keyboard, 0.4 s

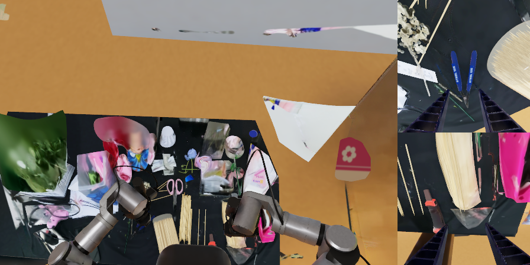R 161 1239 226, 0 100 0, 100 0 -4, 59. L -234 1320 303, 4 100 -3, 79 -5 -61, 49. Camera 1371, 1 88 48, 100 -1 0

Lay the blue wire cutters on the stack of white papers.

L> d2 f25 s1 x1
